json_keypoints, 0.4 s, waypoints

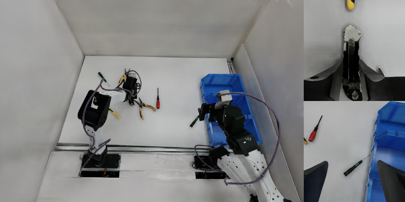R 219 -244 243, 91 20 -36, 21 -98 0, 89. L 424 169 18, 64 0 -77, 1 -100 0, 30. Camera -165 34 972, 50 0 -87, 1 -100 1
{"right": {"points": [110.0, -268.0, 287.0, 207.5, -190.7, 243.3, 231.0, -297.4, 243.5]}, "left": {"points": [347.3, 168.9, 110.3, 424.3, 144.3, 18.2, 423.8, 194.6, 18.0]}}

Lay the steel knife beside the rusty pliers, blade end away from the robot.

{"left": {"points": [344.7, 172.4, 113.2, 420.7, 151.2, 19.8, 419.7, 197.8, 20.1]}}
